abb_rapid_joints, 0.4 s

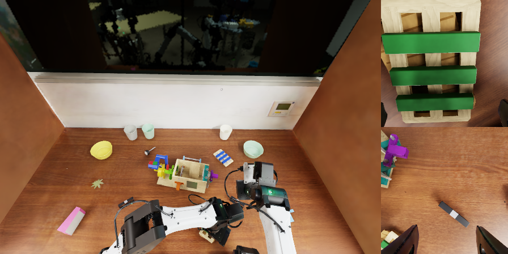R joints -10 57 55 -58 -6 -10, 248 -276 200, 50 2 -87, 2 -100 0, 45. L joints -73 123 94 -59 -1 -38, 124 -146 47, 0 -3 -100, -56 -83 2, 91. Camera -57 -32 886, 69 -3 -73, -1 -100 3
T_ROB_R: MoveAbsJ [-10.3,57.4,55.0,-57.7,-5.8,-10.3], vmax, fine, tool0;
T_ROB_R: g_MoveTo 44.7;
T_ROB_L: MoveAbsJ [-73.4,123.0,94.0,-58.8,-0.6,-38.3], vmax, fine, tool0;
T_ROB_L: g_MoveTo 91.0;

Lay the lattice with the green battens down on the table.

T_ROB_R: g_MoveTo 45.6;
T_ROB_L: MoveAbsJ [-73.2,124.3,93.1,-58.3,-0.2,-38.1], vmax, fine, tool0;
T_ROB_L: g_MoveTo 91.3;
